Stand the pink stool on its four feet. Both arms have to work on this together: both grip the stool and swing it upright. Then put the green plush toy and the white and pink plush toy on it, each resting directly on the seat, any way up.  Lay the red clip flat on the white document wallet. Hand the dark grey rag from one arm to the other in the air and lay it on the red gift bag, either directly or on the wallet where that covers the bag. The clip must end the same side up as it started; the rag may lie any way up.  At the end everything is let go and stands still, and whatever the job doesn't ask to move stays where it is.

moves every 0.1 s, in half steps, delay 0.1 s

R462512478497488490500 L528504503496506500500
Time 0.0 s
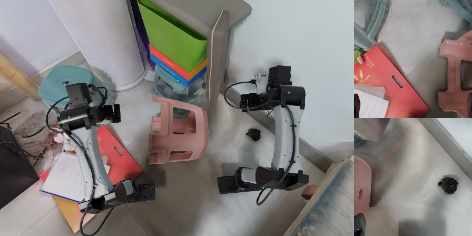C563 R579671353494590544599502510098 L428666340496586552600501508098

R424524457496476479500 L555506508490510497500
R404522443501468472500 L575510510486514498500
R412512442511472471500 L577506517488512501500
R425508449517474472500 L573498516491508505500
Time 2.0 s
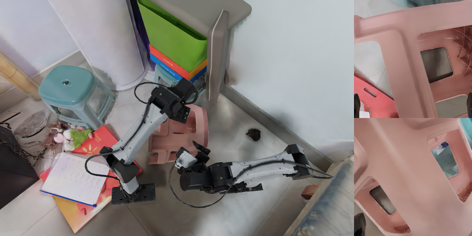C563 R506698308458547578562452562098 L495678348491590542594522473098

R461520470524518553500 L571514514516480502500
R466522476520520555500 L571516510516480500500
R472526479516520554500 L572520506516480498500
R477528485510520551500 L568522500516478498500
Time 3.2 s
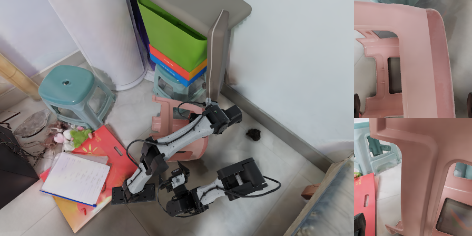C563 R487718299454511588589512545098 L528695343483585551597523495098

R500508532506508501500 L512526517510490497500
R503506528507506493500 L504528517506494501500
R502508522508504487500 L498528516504494504500
R498508514505502489500 L499520512504496504500
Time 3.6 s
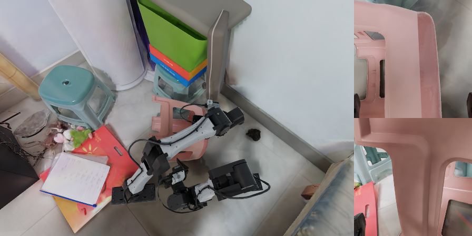C563 R487719303457508590589516542098 L530698344484584552598520497098

R499506512503502490500 L499518512506496505500
R499504508503502494500 L497518510504496504500
R499502506 L497514510504496504500
R500502504 L497512510504496502500
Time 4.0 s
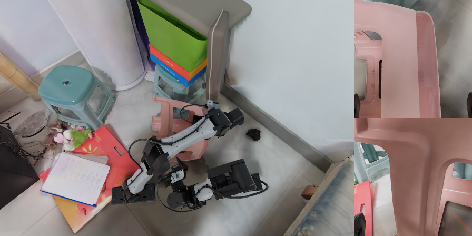C563 R487719304457508590590513542098 L530699345484584552598520497098

R500502504 L497510510504496502500
R500502504 L497510510504496504500
R500502504 L497506508504496502500
L497506508
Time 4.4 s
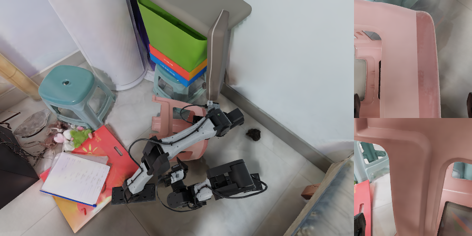C563 R487720305457508590590512542098 L530700345483583553598521499098

L498502504
hold
hold
hold
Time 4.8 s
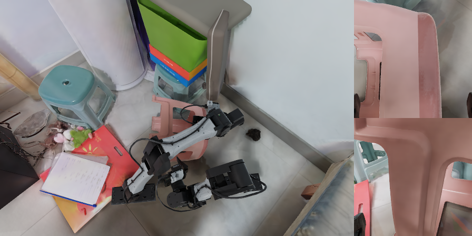C563 R487720305458508590590511541098 L530700346482583554598521500098

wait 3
R495490509496500502500 L497510508498500500500
R492482519491498505500 L494520517496500500500
R485478527491498511500 L492528521
R477472526490496517500 L492532519494502501500
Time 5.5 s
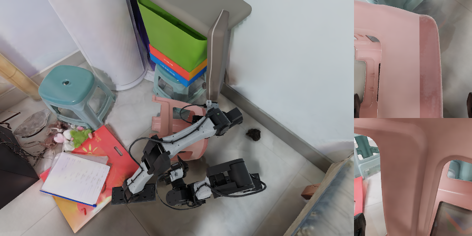C563 R487720308459510591591509540098 L529702349482582554598520502098

R480480514493494511500 L497524506492504501500
R479484512495494506500 L498522504492506501500
R479484512497494506500 L502524504494506499500
R478484516497496506500 L500526504494506501500
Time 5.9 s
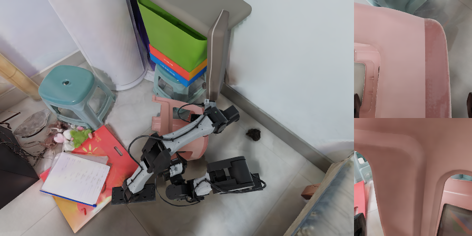C563 R486720312459511590591514540098 L528706352481582553598520502098

R481490508 L500514498494504501500
R479494504 L502510498494504499500
R479494506500494502500 L502514500494504499500
R481494510 L502518502494504499500
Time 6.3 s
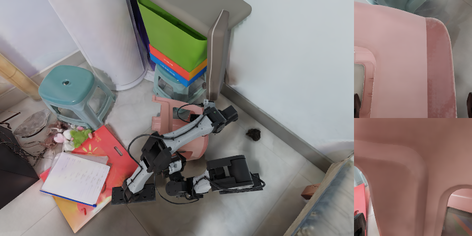C563 R484719314459511590590515540098 L527708353481582553598521502098

R481498510 L500520502494506499500
R481498508 L502518500494506499500
R482496502 L503512494492506499500
R484494498 L505502494494506499500
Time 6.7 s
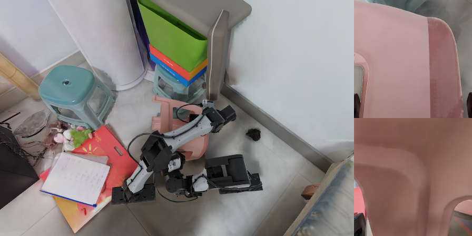C563 R484719316458511590591514540098 L526711354481583553598521502098

R486494496 L507502493494504497500
R486494496 L507500495494504497500
R488494497 L507500495494504497500
R488494497 L505500494
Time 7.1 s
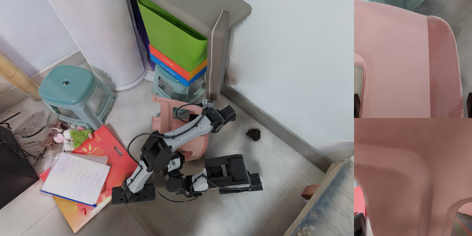C563 R483719316458511590590514541098 L527711354481583552598521501098

R490496497 L504498496
R492496497 L502496498
R496498500 L502496500
L500496500
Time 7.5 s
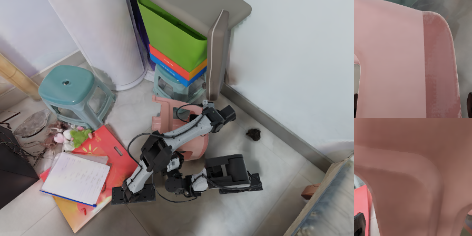C563 R482719316457511589590515542098 L527712353482584551598521499098

L500496502
L500494502
L500494502
L500494500
L502496500
L502496500
R500500500500500500460 L502496500502500500460
R500500500500500500460 L500496500502500500460
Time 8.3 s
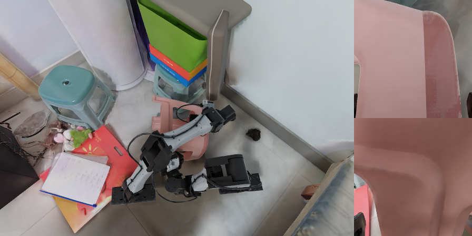C563 R482719316456511589590515542077 L527712353482584551598521500077

R500500500500500502460 L500496500502500500460
R502500500500502500460 L500496502502500500460
R504502500500502500460 L498496502502500500460
R504500500500502500460 L500496502502500500460
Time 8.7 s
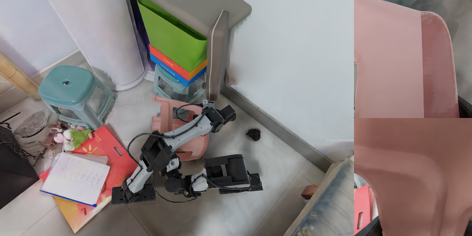C563 R481719316456511589589515542058 L527712353483585551598520499065

R504500500500502500460 L498496502
L498496502
L498496502
L498496500
L498496500
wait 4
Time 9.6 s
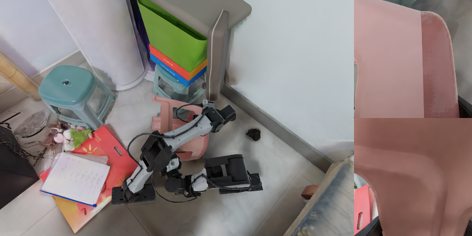C563 R481719316456511589589515542058 L527712353483585551598520499065

L498496502
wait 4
R496496502503500494490 L488480503504498496490
R490492501505498489490 L477464506507496491490
R482484502508496483490 L465442508510494483490
R477478506513494477490 L454424513513492477490
R473472507515492472490 L444408514515490473490
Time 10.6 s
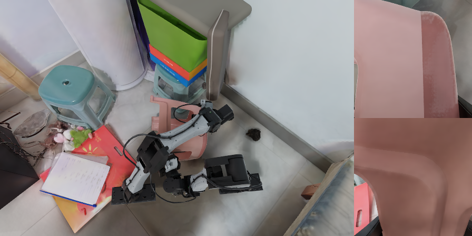C563 R480719315455512589589509544058 L524708353487584552599514502065

R471466511517492472490 L438400515517490472490
R473466511515492475490 L444410514517492478490
R473468511515492475490 L440412515519492478490
R472468513515490475490 L438412515519492476490
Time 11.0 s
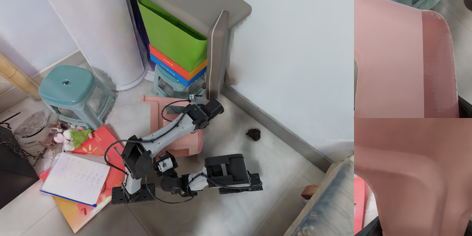C563 R476717316454513588588493547058 L517697354497583556600499507065

R472470513515492477490 L440418513519492478490
R472468515517490476490 L436416515519492478490
R472470515517490472490 L432416513521494474490
R474474515515492473490 L438422513519494476490
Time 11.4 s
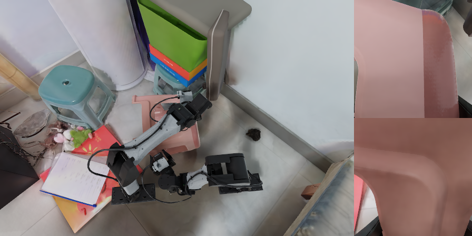C563 R473716317451514586583478551058 L508688356505579562598485512065

R472474517517492474490 L430424510521494474490
R474480519517490470490 L426428512521494472490
R476484519517490474490 L434436511519494476490
R475486523517492472490 L432440511519496474490
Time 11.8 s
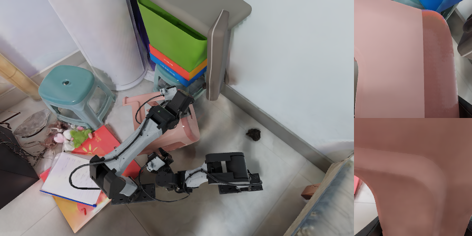C563 R469715318448516584575462554058 L497680357512572568593469517065

R477494528520492468490 L428446510521496472490
R479496526517494474490 L439454507517498476490
R477500528519494472490 L435458505517498474490
R480506532520496468490 L433462509519498470490
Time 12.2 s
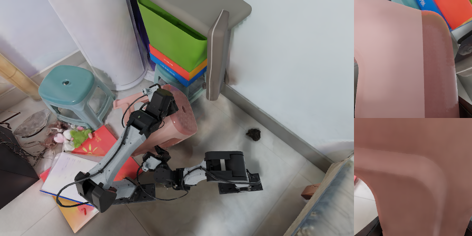C563 R466716320445518582565448555058 L486675358517565574587454520065

R485506530519498472490 L447468506517502474490
R484504532519496472490 L443470506519500474490
R486512539522496468490 L437474509521500470490
R488508535519498472490 L447476508519502474490
